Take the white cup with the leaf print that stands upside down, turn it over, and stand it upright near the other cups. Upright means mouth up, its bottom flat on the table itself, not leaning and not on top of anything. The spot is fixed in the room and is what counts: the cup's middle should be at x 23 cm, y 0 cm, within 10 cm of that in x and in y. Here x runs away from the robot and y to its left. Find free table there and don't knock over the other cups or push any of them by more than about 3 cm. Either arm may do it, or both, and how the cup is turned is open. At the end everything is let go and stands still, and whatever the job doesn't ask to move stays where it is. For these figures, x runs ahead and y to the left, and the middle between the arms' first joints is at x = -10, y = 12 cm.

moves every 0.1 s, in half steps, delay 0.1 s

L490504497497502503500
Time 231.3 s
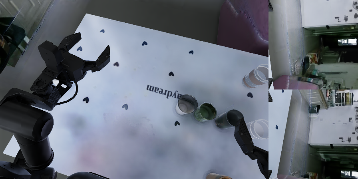C571 R591625278497527596600502503108e552642151 L469625343542525587590501456108e419658226

L481508494495504504500
L458508490494506507500
L443514485491508510500e438486513
L432518485489506511500e427480510
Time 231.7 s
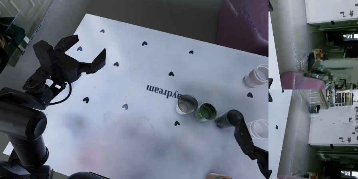C571 R591625278497527596600502503108e552642151 L465628341546530584587502451108e414657228

L429520488488506513500
L431522488487508511500
L431522488489508511500
L432526485487506511500
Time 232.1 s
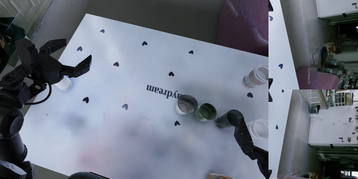C571 R591625278497527596600502503108e552642151 L453632337549541577583504445108e401652229

L434526484487506511500
L437526485487508511500e426454481
L437528485487508511500e424448475
L430530486487506511500
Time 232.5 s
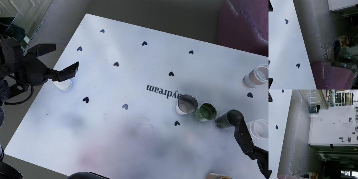C571 R591625278497527596600502503108e552642151 L441637333551551569579504439108e388645226

L437530481487508511500
L438532483487508511500
L440532482487508511500
L439534480485508512500
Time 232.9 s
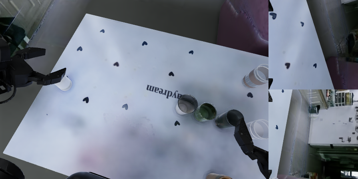C571 R591625278497527596600502503108e552642151 L430643330551560561574504433108e377635221

L441536480487510511500
L444538481487510511500
L445540478485508512500
L447540479487508511500
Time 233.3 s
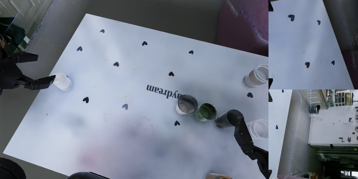C571 R591625278497527596600502503108e552642151 L419650325551570551569503427108e370627217

L449542479486508509500
L469528486491504505500
L475526490494504507500
L478530487492506507500
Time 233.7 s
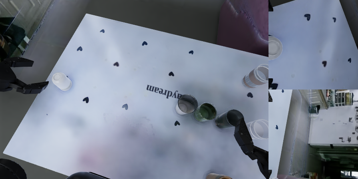C571 R591625278497527596600502503108e552642151 L411656322549576543565502424108e367621215

L475532486489506506500
L486520490495504504500
L491518493497502503500
L495520491
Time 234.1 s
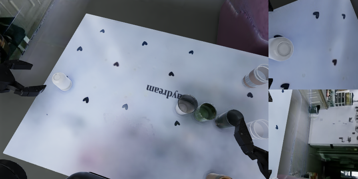C571 R591625278497527596600502503108e552642151 L407661320547579538562501422108e365618214

L495522491
L495518493498502501500
L495516493
L495516493496502501500
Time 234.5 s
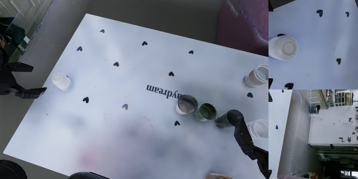C571 R591625278497527596600502503108e552642151 L406664318547580537561501421108e365618213

L497516493
L496514495
L499508496
L497504499
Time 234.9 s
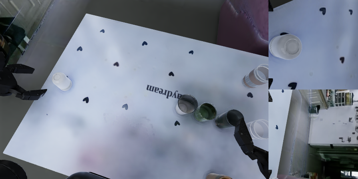C571 R591625278497527596600502503108e552642151 L406666317547581536561500420108e365617213

hold
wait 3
L508510503
L516518509501500497500
L530528517504500494500
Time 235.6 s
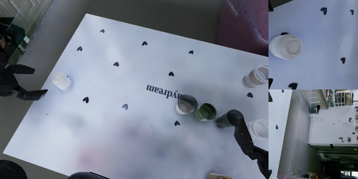C571 R591625278497527596600502503108e552642151 L407668318547581536561500421108e365618213

L536536521506500493500
L537538518503500492500
L530532517503500492500
L525526514504500494500
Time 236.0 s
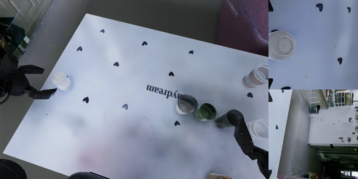C571 R591625278497527596600502503108e552642151 L413675322550577539561500421108e367622215

L514514508
L511510507501500497477
L510512509501500497477
L512514508499500498480
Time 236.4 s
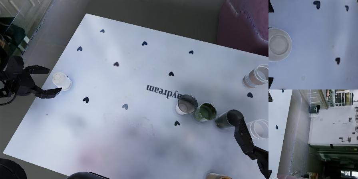C571 R591625278497527596600502503108e552642151 L416678323552576540561500421100e368624216

L509512507500500500490
L509510507
L509510507
L509508507502500499500
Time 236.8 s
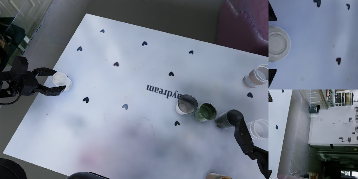C571 R591625278497527596600502503108e552642151 L418681325552575540561499421085e369625217

L507504506502500499460
L503504503501500497460
L501502504502500499460
L500502500500500500460
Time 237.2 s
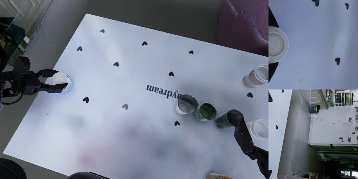C571 R591625278497527596600502503108e552642151 L419682326553575540561500420062e369625218

L500500500500500500460
L500500500500500500460
R499500503500500504500 L503488501
R497500503497500510500 L503476501
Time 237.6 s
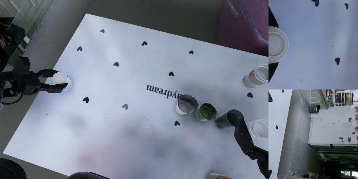C571 R591626278497527596600502503108e553642151 L419682325553575540561500421062e369625218

R495498508495500515500e539502513 L515456505497498493490
R492496512494498519500e548502520 L526442507493498488490
R490502514495498521500 L537440512490498478490
R488498519495500521500 L542442516487496471490
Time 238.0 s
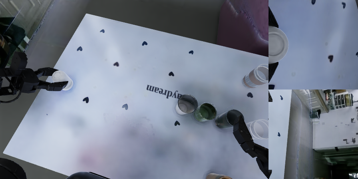C571 R589626280492530595599515503108e559644155 L422675325557573537562491422062e369626220

R480496527495498521500e539514552 L542452516485492467490
R479492529497498520500e543508546 L548456514483494466490
R471502530493498522500 L552462513483494466490
R464502535496498523500 L552462514484494468490
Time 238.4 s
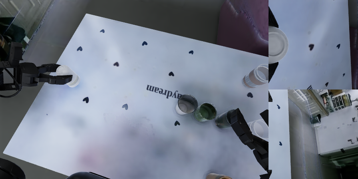C571 R585627284487533594595530502108e566647165 L432666327572563531560467428062e372630227

R459496539498496522500e530498523 L556466511483494466490
R455502538494496524500e539484496 L556466513483492466490
R450514532491496522500 L556470511483492466490
R446512531491496522500 L557466510485494465490
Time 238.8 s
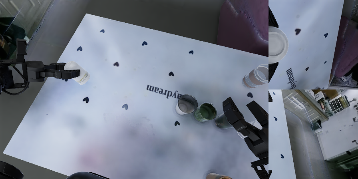C571 R577627292482533593589545502108e571647172 L443661329583548528554444437062e379637233

R444504532494496524500e518494508 L557468509483494466490
R446504531494496524500e516496509 L559470508483494466490
R443512524493496522500 L559470508485494465490e543528512
R443508524493496522500 L558470506483494466490e541524506
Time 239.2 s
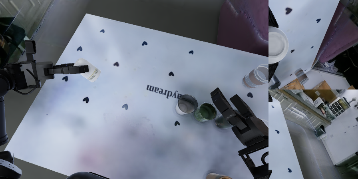C571 R567628298475534591581559500108e573647174 L455656330591531526540425448062e390646237

R440504523494496524500 L553476505481492467490
R440502523494496524500 L556474502482494464490
R439504519496496523500e492506512 L555470503484494463490e555526494
R440502516496496523500e492504507 L553472504483492466490e546520487
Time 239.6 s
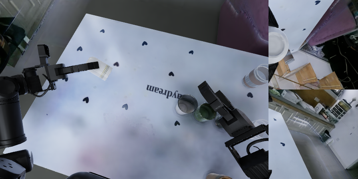C571 R557629303469533589570572498108e571649178 L467651330595512528523411460062e402652237

R437508509493496522500 L555480498481492467490
R437506509493496522500 L557482493481494467490
R436502507494496524500 L555476494483494466490e546516470
R436500507494496524500e489504500 L554474495482494464490e533510464
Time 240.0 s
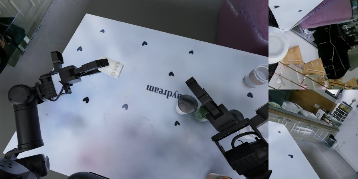C571 R545630305463531587558582495108e567650179 L478647329594494532503404473062e414656233

R438502504494496524500e495500491 L555484488481494467490
R433506498495494521500 L558484483481494467490
R434506495495496521500 L553478482481494467490e541506450
R436504494494496524500e486502486 L552476480481494467490e525500448
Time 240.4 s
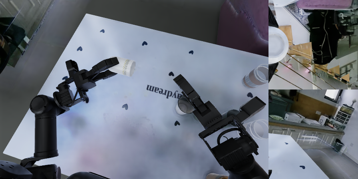C571 R532631306456528586542590492108e564651178 L490642328588474540477403488062e423658225

R460502496495498515500e516492485 L534488483488498481490
R462504491496496506500 L531488480495500487490
R460502491498496505500 L525480486496496489490e497498475
R459502492498498507500 L533482479495498487490e492496473
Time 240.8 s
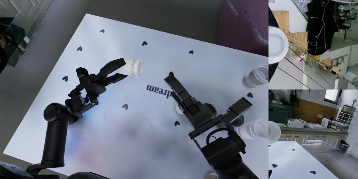C571 R526631305454527585535593490108e563651177 L496641325584468544467406493062e426658219

R475500497e515494488 L520488484497502493490
R479500495e528490489 L514490486
R478502491 L511488489
R474500493 L513488489e466496494
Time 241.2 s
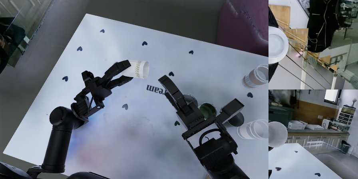C571 R521632305453526584533594489108e564651175 L501639322583466545464407496062e424658216

R479500495 L509488490e454494498
R483500496e513494495 L511492485
R483500496e519494495 L514490486
R481502494 L509488490e470494501
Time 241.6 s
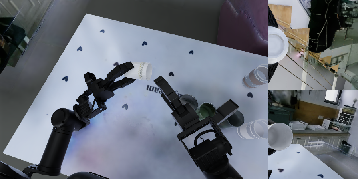C571 R518632304453526585533594489108e563650175 L503639320583466545464407496062e420657215

R483500494 L506488493e459494505
R490498495 L505492492
R495498498 L502494495
R497498499 L497492499
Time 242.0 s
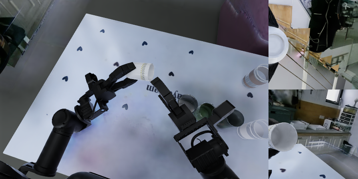C571 R516632304453526584533594489108e564650174 L505638319583466545464407496062e416657215

R497498499 L498494501
L498494501
L498496501
L498496501
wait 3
R496502512
R492506524
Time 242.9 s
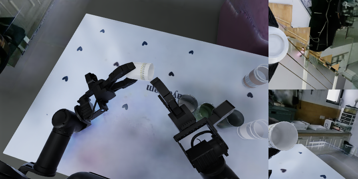C571 R516632304453526584533594490108e564650175 L504637319583465544463407496062e416657215

R484512536501498502500
R481514539e508504538
R484514536e513502536
R491508521
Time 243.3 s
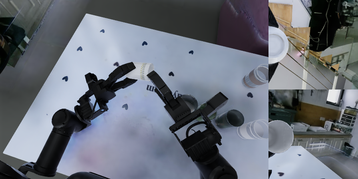C571 R513633311452525584532594491108e564652181 L504637319583465544463407496062e416657215

R491506516501500497477
R492508518499500498477
R490508519500500500480
R493506515500500500491e515496516
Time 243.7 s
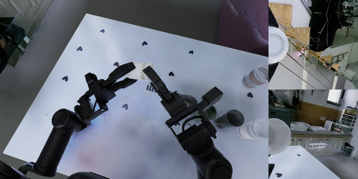C571 R511635314452525584533594491090e564652185 L504637319582465544463407496062e416657215

R494506513e520496514
R493508511
R492508512
R495506510
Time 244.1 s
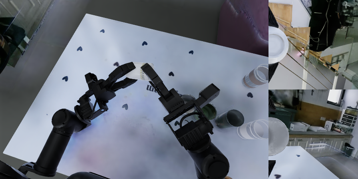C571 R510635317451525584533594491085e566652188 L504637319582465544463407496062e416657215

R497504508500500500460
R500504504500500500460e515496505
R499504503500500500460e514496503
R500502500500500500460
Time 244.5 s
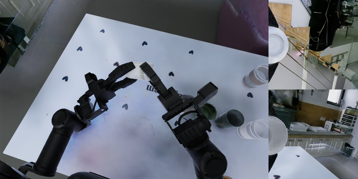C571 R509636318451525584532594491064e566652189 L504637319582465545463407495062e416657215

R500502500500500500460
R500502500500500500460
L501502497500500500540
L499502498500500500540
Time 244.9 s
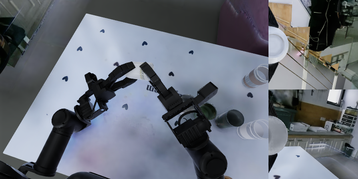C571 R509636318451524584532594491064e567651189 L504637319582465545463407495063e415656216

R507500497 L496504495501500502540e462492508
R513496495 L492506495501500502527e450488508
R525498480499498492490 L484512485501502502512
R534502466498496484490 L476514481
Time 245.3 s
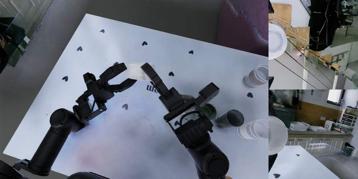C571 R511636317451525584533594491064e569650188 L503637319582465544463407494106e409655217

R536510459498492473490 L468516484
R529516457499490464490 L467512487e456482491
R524520457499488462490 L468510489e454480492
R520522456499488462490 L473510485
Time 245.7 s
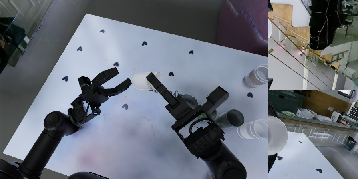C571 R517639309452537580552585492064e579646185 L497639316582464544463407494108e403653215

R518526457499488462490 L474508486
R514528458499488462490 L473506491
R515530460499488462490 L474504493
R510530460499488462490 L476502492
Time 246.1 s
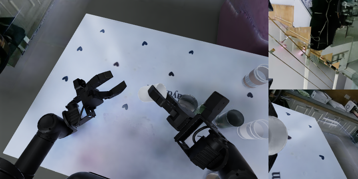C571 R520646300458550575574568496064e588640183 L492640313583465544463407495108e399650213

R509534462499488462490 L476500494
R507534463499488462490 L478500493
R508536465499488462490 L481500494
R505536468499488462490 L481500496
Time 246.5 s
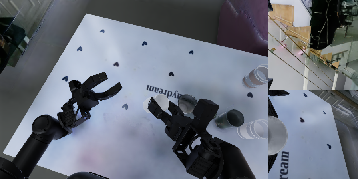C571 R522654292467562571589545502064e593636184 L488639312583465544463407495108e396648211

R504540471499488462490 L484498497
R503540473499486464490 L484498497
R502544476497486465490 L489498498
R503546480497488463490e481518524 L489498500
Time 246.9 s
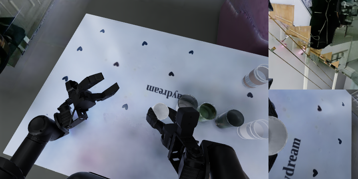C571 R524663286479571567598519510064e594635188 L485639311583465544463407495108e394647210

R498526490499494479490e482516515 L493500498
R496522495500496489490 L494502500
R502526495502496489490 L496502500
R501532491500496489490 L494500500
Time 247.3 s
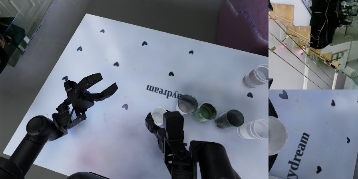C571 R525669284488574566599503515064e592637190 L484638311583465544463407495108e393647210

R499520492498498494490 L496500500
R500516496
R500514500
R502516499
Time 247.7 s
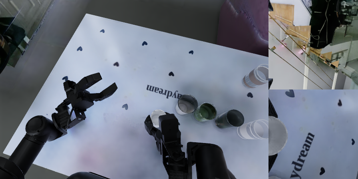C571 R524673282489575566599500517064e592638189 L484638311583465544463407495108e393646210

R501516497
R502514499
R501514497
R501514497
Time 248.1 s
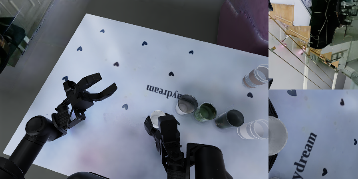C571 R524676282489575566599500517064e592638188 L483638311583465544463407495108e393646209

R501512497
R502510495
R502510495
R502510495
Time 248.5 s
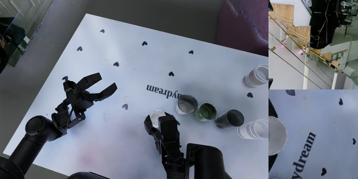C571 R524676283489574567599500516064e591638187 L483638311583465544463407495108e393646209

R502510495
R502510495
R502510495
R502510495
R502510495
R502510495497500499531
R502508495497500499531
R503504492497500499528
R502494495500500500513
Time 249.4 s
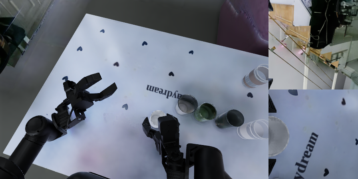C571 R524678282489575565599500516086e592637187 L483638311583465544463407495108e393646209

R506460472
R509426450
R509404445
R509402452
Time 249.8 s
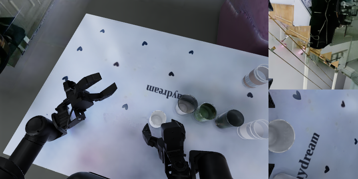C571 R526669274489576564599500516094e595635185 L483638311583465544463407495108e393646209

R506438476e510490505
R504474499e499502503
R501494502
hold
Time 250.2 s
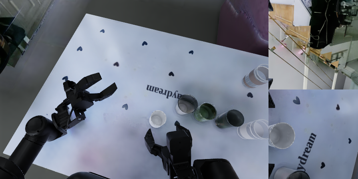C571 R527659270489575565599500516094e597632185 L483638311583465544463407495108e393646209

hold
hold
hold
hold
hold
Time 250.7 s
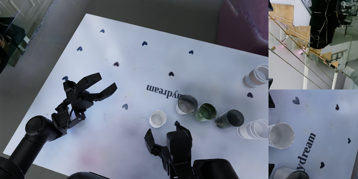C571 R527659270489575565599500516094e597632185 L483638311583465544463407495108e393646209

hold
hold
hold
hold
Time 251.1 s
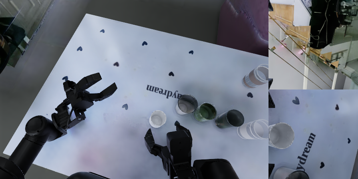C571 R527659270489575565599500516094e597632185 L483638311583465544463407495108e393646209

hold
hold
hold
hold
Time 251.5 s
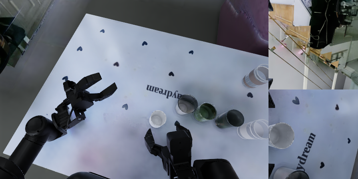C571 R527659270489575565599500516094e597632185 L483638311583465544463407495108e393646209

hold
hold
hold
